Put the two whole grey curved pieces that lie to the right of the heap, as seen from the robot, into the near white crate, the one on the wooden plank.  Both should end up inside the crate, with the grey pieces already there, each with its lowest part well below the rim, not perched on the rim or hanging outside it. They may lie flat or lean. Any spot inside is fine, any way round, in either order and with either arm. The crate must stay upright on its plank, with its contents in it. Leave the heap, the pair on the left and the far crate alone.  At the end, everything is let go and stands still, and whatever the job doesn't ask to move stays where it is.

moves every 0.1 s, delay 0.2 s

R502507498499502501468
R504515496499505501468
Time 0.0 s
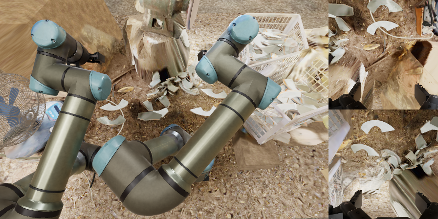C562 R549657396499588547400500498087 L417657393496588548400499494088

R510535490496514503470
R513550486494522505487
R516561483491532508500
R516563483490536508500
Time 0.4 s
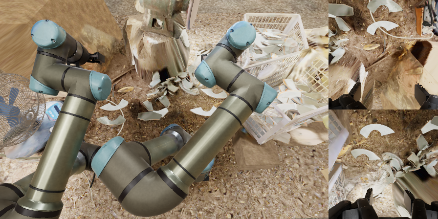C562 R552668393502590543401496513056 L417657393496588548400499494088

R514561484490539509500
R513560485490538509500
R511558487490539509500
R510558489489538509500
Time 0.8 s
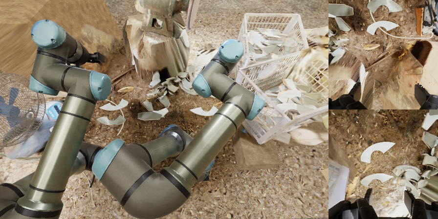C562 R557690387509595529419490558056 L417657393496588548400499494088

R508561490489539509500
R507562491489538510500
R505566492490537509500
R504568494491534508500
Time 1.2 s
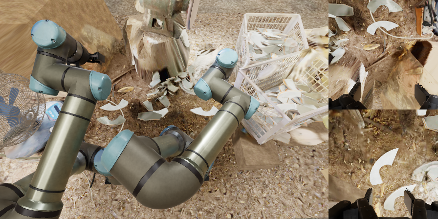C562 R561712383507599511457493590056 L417657393496588548400499494088

R503561495493525506500
R502551497495517504500
R501532499498507502500
R500522500499503501500
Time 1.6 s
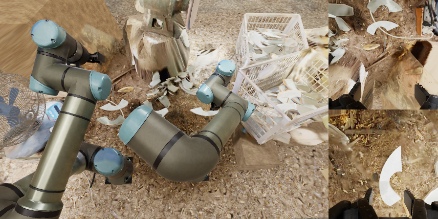C562 R562734381501600501491499600056 L417657393496588548400499494088

R500509500
R500505500
hold
hold
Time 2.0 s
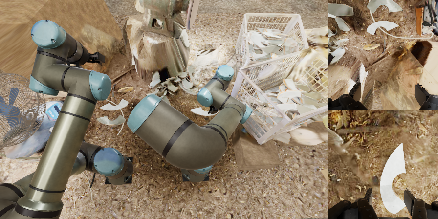C562 R562739381500600500493500600056 L417657393496588548400499494088

R500507500
R501513500
R501525500
R501531500
R500531500
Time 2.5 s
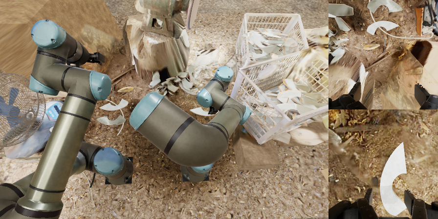C562 R562743382500600500493500600056 L417657393496588548400499494088

R500525500
R500519500
R500518500
R500513500
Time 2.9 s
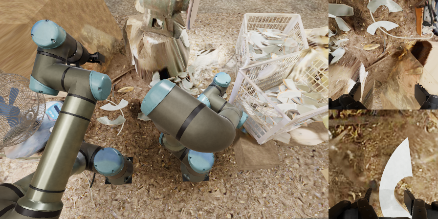C562 R562753382500600500493500600056 L417657393496588548400499494088

R500511500
R500505500500500500460
R500503500500500500460
R500500500500500500460
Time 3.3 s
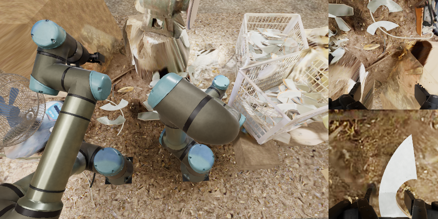C562 R563758382500600500493500600055 L417657393496588548400499494088

R499500500500500500462
R499500500500500500464
R500500500500500500464
R500500500500500500464
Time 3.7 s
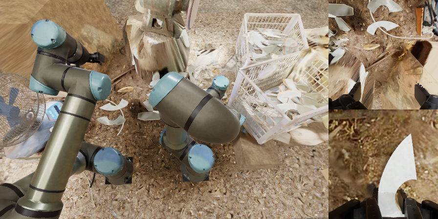C562 R562758382500600500494500600036 L417657393496588548400499494088

hold
R500493500
R500487500
R499467502
R498454504
R494435507
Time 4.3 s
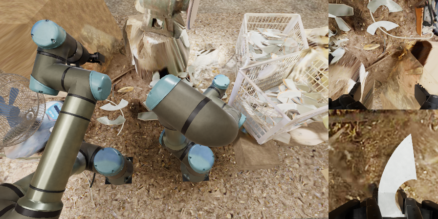C562 R562753381499600499494501600036 L417657393496588548400499494088

R490428509
R486422512
R484424514
R483424515
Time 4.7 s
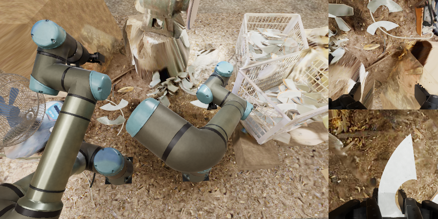C562 R559729384500600499494501600036 L417657393496588548400499494088

R483424515
R483424515
R483424515
R488424513500499500490
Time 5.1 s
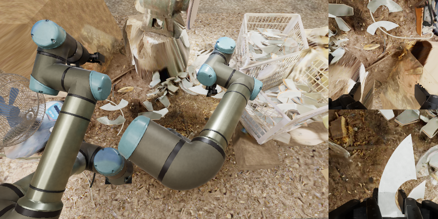C562 R553701389500600499494501600036 L417657393496588548400499494088

R493423512
R508424508
R519426505501499500490
R540436498
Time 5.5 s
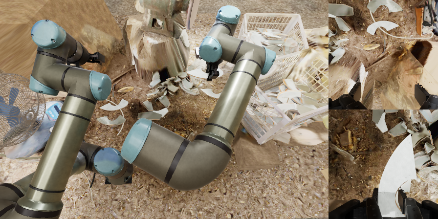C562 R550674394500600499493501600036 L417657393496588548400499494088

R551445494
R565461489500499500490
R569470487
R574482484
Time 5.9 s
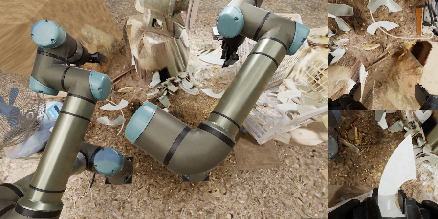C562 R567653392500600500492500600036 L417657393496588548400499494088

R575486483500499499490
R576491482
R576493482
R573506482
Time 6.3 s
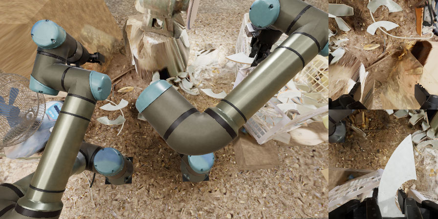C562 R594647385500600500490500600036 L417657393496588548400499494088

R570519483500499500490
R554544487
R541560490
R520571495
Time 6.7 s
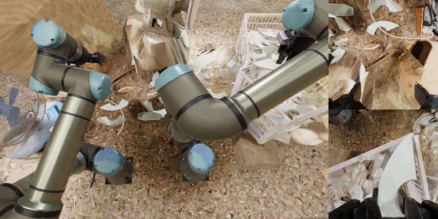C562 R620653379500600500489500599036 L417657393496588548400499494088

R510570497
R501562500
R500551500
R500535500
